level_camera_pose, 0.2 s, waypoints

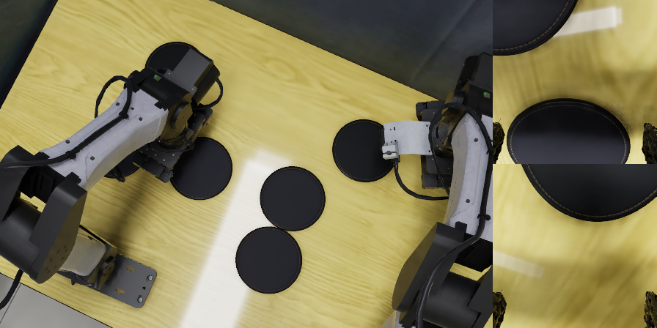R 307 1001 230, 1 100 1, -2 -1 100, 94. L -119 1022 245, -1 100 -4, 53 4 85, 94. Camera 1059, 0 98 21, 100 0 0
R577750307501600501498499600094 L470756311499600496553504585094

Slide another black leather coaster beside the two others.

R577750307501600501499499600094 L468756312500600500547500588094
